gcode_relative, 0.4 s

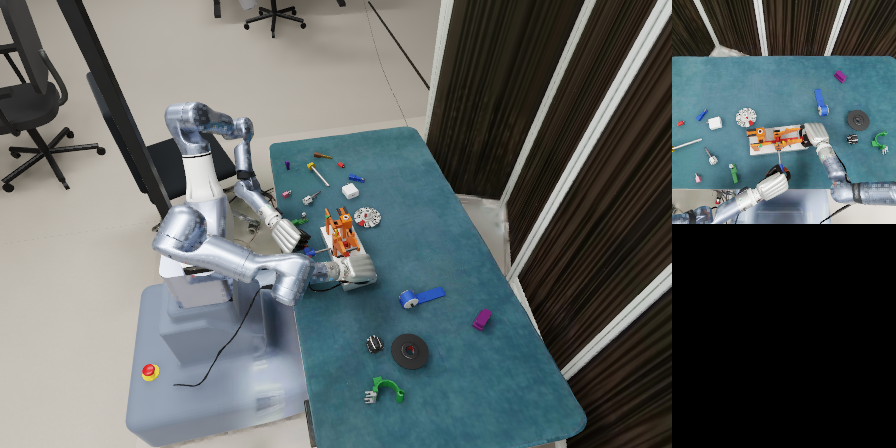R 414 -90 68, -12 71 -69, 99 14 -2, 15, tips -19 100 101, -39 116 131, -34 78 77, -48 82 64, -65 80 58. L 282 6 70, 59 -7 -81, 13 -98 18, 41, tips -5 96 120, 12 127 148, 13 82 71, 32 78 72, 49 80 66. Camera 225 -829 1142, 12 65 -75, 98 -19 -1

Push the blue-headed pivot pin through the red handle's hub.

T1 G91 G1 X0.0 Y-0.2 Z-0.3 A0.2 B0.1 C-0.1 S0.0
T2 G91 G1 X7.3 Y0.4 Z-0.3 A-0.1 B-0.4 C0.0 S0.0
